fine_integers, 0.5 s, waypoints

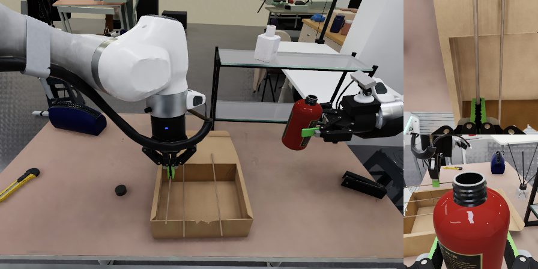R 421 -262 221, 9 97 -24, 100 -9 0, 70. L 319 77 132, -16 -1 -99, 2 -100 1, 3. Camera -54 20 554, 78 -3 -62, 0 -100 4
42131,-26171,22072,-14635,-13330,-11398,6993,31930,7736,13168,31194,287,-2473,274

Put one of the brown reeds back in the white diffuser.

42131,-26178,22094,-14625,-13330,-11408,2946,38236,1169,30719,28894,-3544,4713,0
